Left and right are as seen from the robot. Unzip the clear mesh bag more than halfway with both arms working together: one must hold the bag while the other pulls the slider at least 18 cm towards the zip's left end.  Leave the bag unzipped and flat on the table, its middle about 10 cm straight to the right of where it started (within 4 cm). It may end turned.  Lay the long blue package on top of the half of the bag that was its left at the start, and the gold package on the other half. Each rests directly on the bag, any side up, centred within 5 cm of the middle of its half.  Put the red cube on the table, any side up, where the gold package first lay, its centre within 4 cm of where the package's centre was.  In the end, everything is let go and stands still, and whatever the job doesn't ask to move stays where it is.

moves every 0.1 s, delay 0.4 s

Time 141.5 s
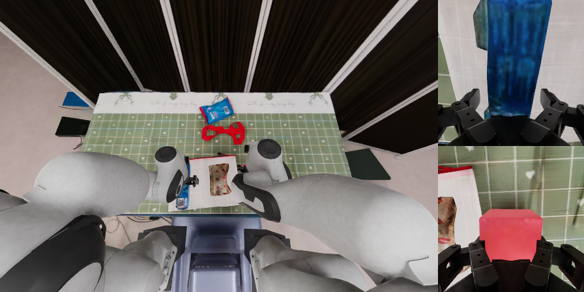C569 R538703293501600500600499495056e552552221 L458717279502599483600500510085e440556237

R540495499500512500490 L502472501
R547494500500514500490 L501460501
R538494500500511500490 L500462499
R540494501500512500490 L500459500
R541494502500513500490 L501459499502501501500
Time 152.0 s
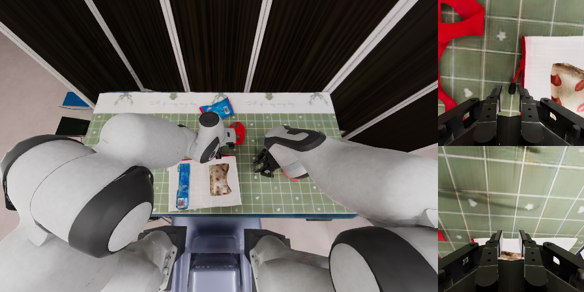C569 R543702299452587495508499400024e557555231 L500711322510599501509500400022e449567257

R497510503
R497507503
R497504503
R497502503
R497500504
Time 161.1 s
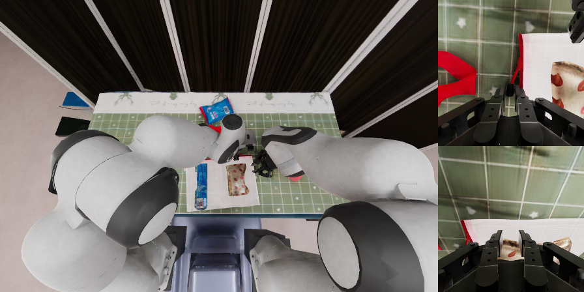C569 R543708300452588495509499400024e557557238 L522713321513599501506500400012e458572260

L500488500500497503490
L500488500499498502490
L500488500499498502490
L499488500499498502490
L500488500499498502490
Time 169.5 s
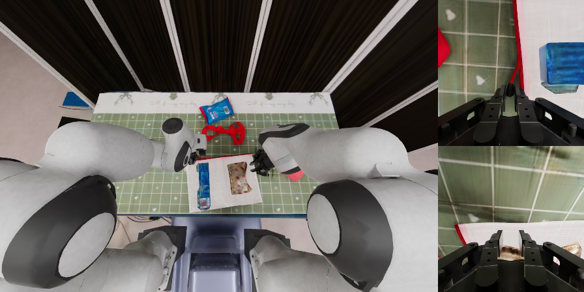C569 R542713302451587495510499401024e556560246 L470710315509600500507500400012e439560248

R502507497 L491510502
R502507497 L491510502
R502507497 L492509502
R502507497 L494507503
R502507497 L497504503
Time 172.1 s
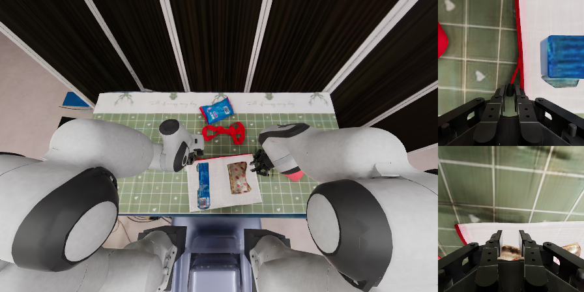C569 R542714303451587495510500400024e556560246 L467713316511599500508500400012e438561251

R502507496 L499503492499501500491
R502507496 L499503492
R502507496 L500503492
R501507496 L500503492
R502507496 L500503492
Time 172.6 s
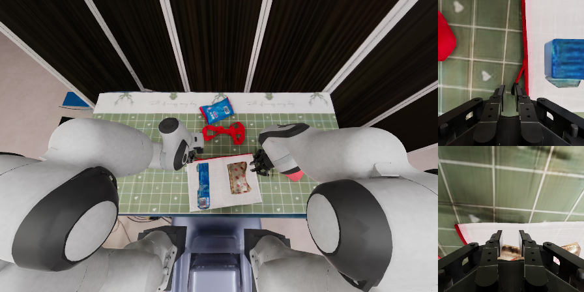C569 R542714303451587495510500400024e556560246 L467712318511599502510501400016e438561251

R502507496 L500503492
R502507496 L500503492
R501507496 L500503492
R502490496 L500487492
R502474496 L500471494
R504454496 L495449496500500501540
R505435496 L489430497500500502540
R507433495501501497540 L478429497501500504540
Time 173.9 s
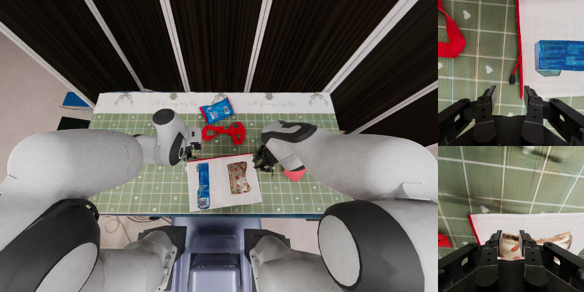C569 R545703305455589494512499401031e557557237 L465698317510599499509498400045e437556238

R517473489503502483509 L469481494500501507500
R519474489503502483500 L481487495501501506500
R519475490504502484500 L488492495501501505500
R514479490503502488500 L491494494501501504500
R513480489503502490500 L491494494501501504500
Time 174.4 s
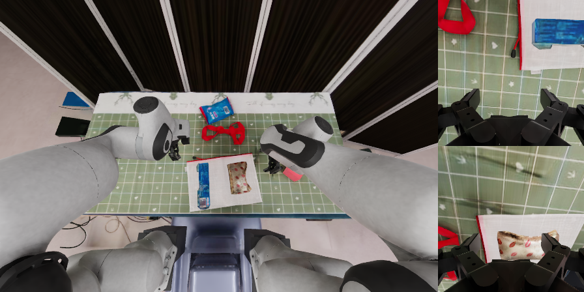C569 R550693304471595495512498401085e557553223 L453685317505600499509499400085e436552224

R512482489503502490500 L492494495501501504500
R512483489503502490500 L492493496501501504500
R511483490503502491500 L492493496501501504500
R511484490503502491500 L492493496501501504500
R511484490503502491500 L492493496501501504500
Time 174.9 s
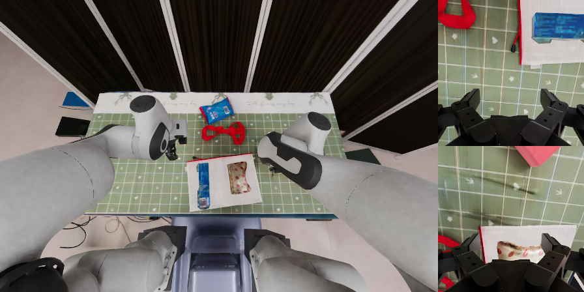C569 R555688305485599496512498401085e556552217 L452684316504600499509499400085e435552223

R511484490503502491500 L492493496501501504500
R509486489503502493500 L493493496501500504500
R506487489503502495500 L495495496
R505488489502502496500 L497497497
R505489489502502497500 L499499498
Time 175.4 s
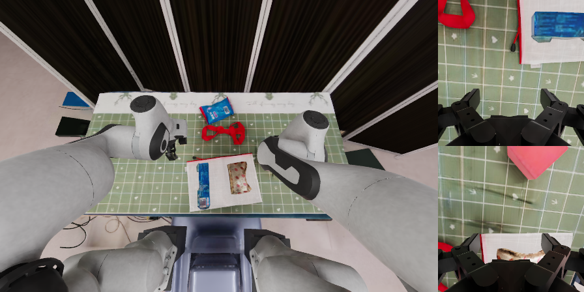C569 R559686305495600497512498401085e556551214 L451683316503600499508499400085e435552223

R504490490502503497500
R504490490502503497500
R504490490502502497500
R504490490502502497500
R504490490502502497500
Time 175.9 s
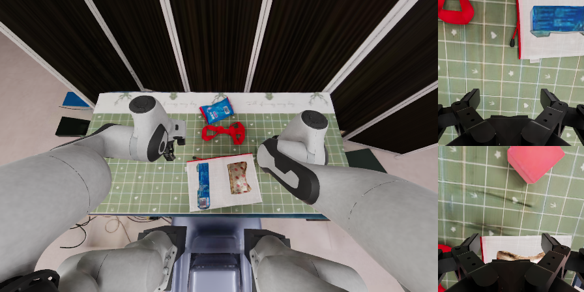C569 R560685305497600498513498401085e555551212 L449682315500600500507500400085e435552220

R504490490502502497500
R504490490502502497500
R504490490502502497500
R503490491502502497500
R502489494502501498500
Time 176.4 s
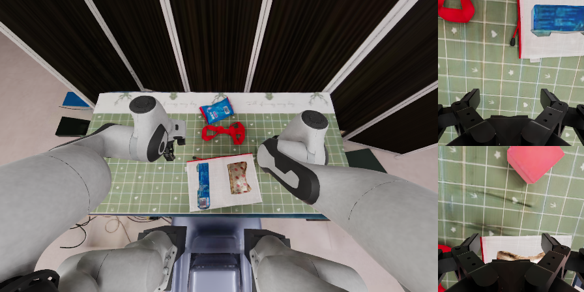C569 R560685305497600498512498401085e555551212 L449682315500600500509500400085e435552220

R501491497
R500492499
R501494500
R501495501
R501495502
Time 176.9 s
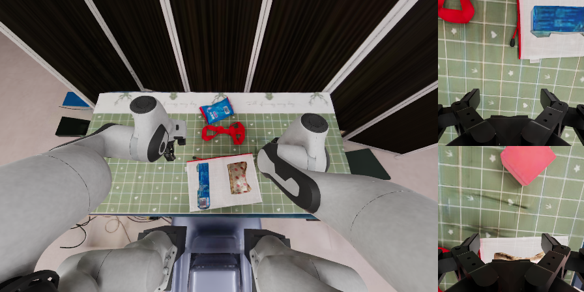C569 R561684302500600499511499401085e555551209 L450682315500600500509500400085e435552220

R500495502
R500495502
R500495502
R500495502
R500495502
R500495502
R500496501
R500497501
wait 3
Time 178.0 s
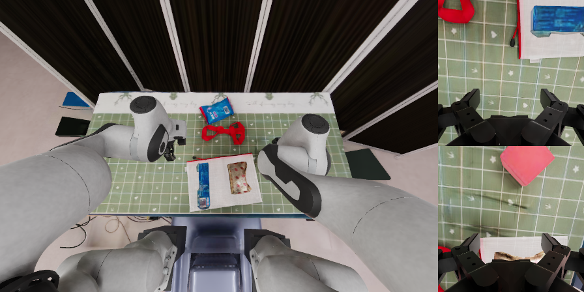C569 R561683302500600500511500401085e554551207 L449682315500600500509500400085e435552220

hold
hold
hold
hold
hold
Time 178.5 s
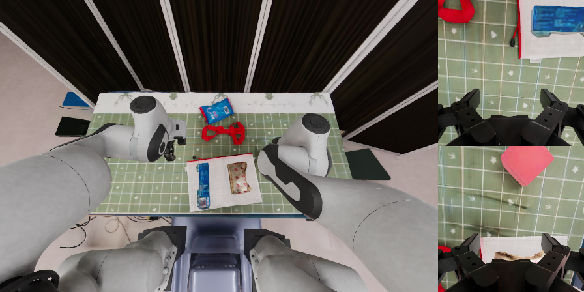C569 R561682302500600500511500401085e554551206 L449682315500600500509500400085e435552220

hold
hold
hold
hold
hold
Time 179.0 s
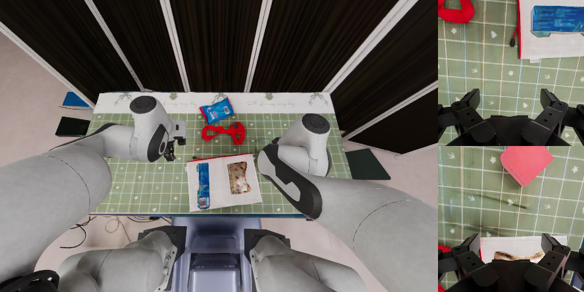C569 R561682302500600500511500401085e554551206 L449682315500600500509500400085e435552220

hold
hold
hold
hold
hold
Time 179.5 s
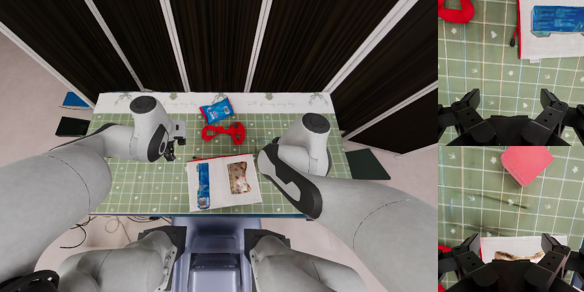C569 R561682302500600500511500401085e554551206 L449682315500600500509500400085e435552220

done
